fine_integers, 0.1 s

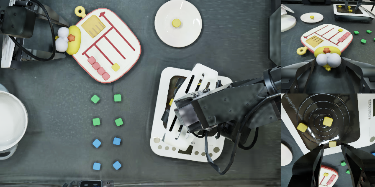R -135 -164 56, 1 1 -100, -92 40 0, 30. L -9 59 18, -14 -87 -47, -99 14 5, 54. Camera -114 -1 884, 0 -11 -99, 0 -99 11
-13455,-16365,5617,-17110,26232,73,3019,-945,5906,1774,14493,-16169,8124,5379

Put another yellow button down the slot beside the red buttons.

-13564,-16483,5405,-17124,26232,-56,3102,-954,5906,1775,14482,-16175,8120,1425
